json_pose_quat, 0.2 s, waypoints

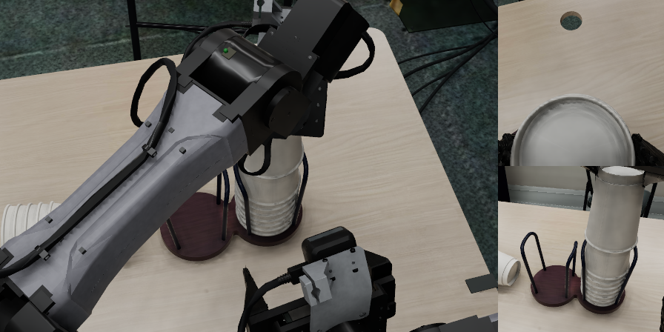R 156 -13 255, 95 16 -28, 17 -99 1, 94. L 356 -33 264, 64 -14 -75, -26 -96 -5, 62. Camera -94 82 819, 55 -11 -83, -19 -98 0
{"right": {"position": [0.156, -0.013, 0.255], "rotation": [0.046, -0.798, -0.071, -0.597], "gripper": 0.094}, "left": {"position": [0.356, -0.033, 0.264], "rotation": [0.025, 0.927, -0.131, 0.350], "gripper": 0.062}}

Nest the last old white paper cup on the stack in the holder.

{"left": {"position": [0.357, -0.028, 0.267], "rotation": [0.045, 0.913, -0.112, 0.391], "gripper": 0.060}}
